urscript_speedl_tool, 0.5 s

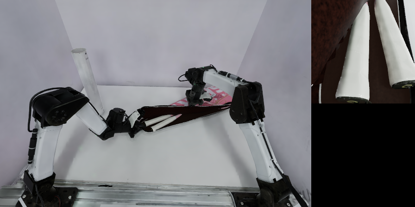R 212 583 645, -4 99 16, -19 -16 97, 2. L -62 641 539, 77 47 43, 50 -1 -87, 8. Camera 658, 1 66 75, 100 -1 0

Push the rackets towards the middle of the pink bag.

speedl(in_tool([-0.006, 0.000, 0.000, 0.00, 0.00, 0.00]), a=5) # right
rq_move(255) # right
speedl(in_tool([0.033, -0.001, 0.038, -0.01, 0.05, 0.03]), a=5) # left
rq_move(233) # left
